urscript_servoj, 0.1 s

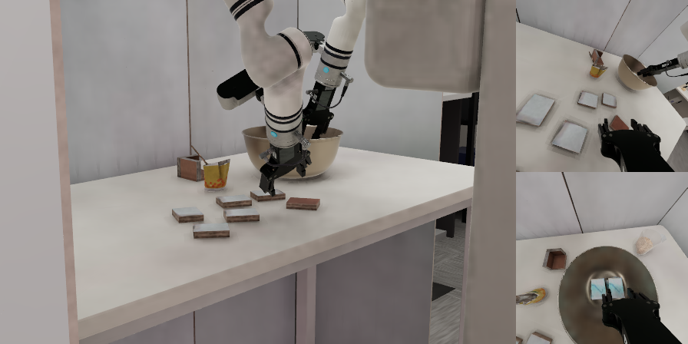R joints 51 80 -149 -74 51 49 66, 457 -258 82, 40 -4 -91, -11 -99 0, 46. L joints -71 -104 31 -97 30 59 1, 286 5 58, 46 -55 -69, -32 -83 45, 61. Camera -524 913 326, 68 -70 -21, -72 -70 0
servoj([0.8850, 1.4025, -2.6065, -1.2903, 0.8942, 0.8594, 1.1445]) # right
rq_move(67) # right
servoj([-1.2474, -1.8127, 0.5474, -1.6925, 0.5181, 1.0271, 0.0159]) # left
rq_move(5) # left

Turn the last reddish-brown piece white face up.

rq_move(71) # right
servoj([-1.3474, -1.8603, 0.6413, -1.6992, 0.5304, 1.0543, 0.1799]) # left
rq_move(0) # left
